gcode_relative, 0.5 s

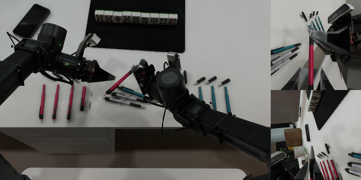R 347 0 137, 70 57 -42, -30 -30 -91, 10. L 317 75 153, -6 -88 -47, -40 -41 82, 29. Camera 0 1 850, 37 0 -93, 0 -100 0

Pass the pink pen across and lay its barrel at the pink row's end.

T1 G91 G1 X0.4 Y0.0 Z-0.2 A0.0 B0.0 C0.0 S0.0
T2 G91 G1 X-0.3 Y-20.0 Z-8.9 A0.2 B0.5 C-0.2 S23.7
